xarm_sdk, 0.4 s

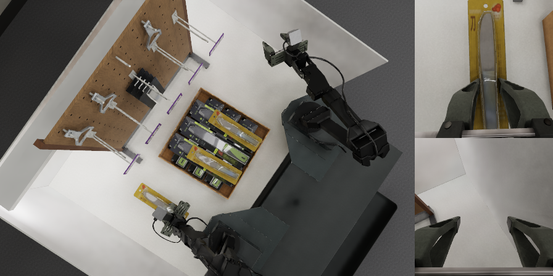R 288 -433 272, 75 -35 -56, -48 -87 -9, 69. L 250 335 94, 48 2 -88, 2 -100 -1, 28. Camera 251 54 1436, 3 -4 -100, -82 -57 0
right.set_servo_cartesian([287.7, -433.2, 272.0, -170.7, -55.3, -36.3])
right.set_gripper_position(850)
left.set_servo_cartesian([249.7, 335.4, 93.9, -179.1, -28.8, 0.9])
left.set_gripper_position(347)

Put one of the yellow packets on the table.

right.set_servo_cartesian([287.6, -433.2, 271.9, -170.6, -55.4, -36.4])
left.set_servo_cartesian([238.2, 385.4, 65.9, -179.8, -25.5, 2.4])
left.set_gripper_position(0)
